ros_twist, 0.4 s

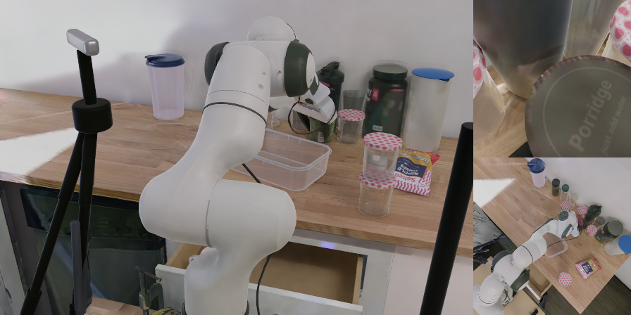R 829 -79 33, 36 -29 -89, -62 -78 0, 75. Camera -612 -202 620, 87 24 -43, 27 -96 0

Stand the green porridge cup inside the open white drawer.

twist: {linear: {x: -0.065, y: 0.054, z: 0.059}, angular: {x: 0.00, y: 0.00, z: 0.00}}
gripper: {position: 0.072}
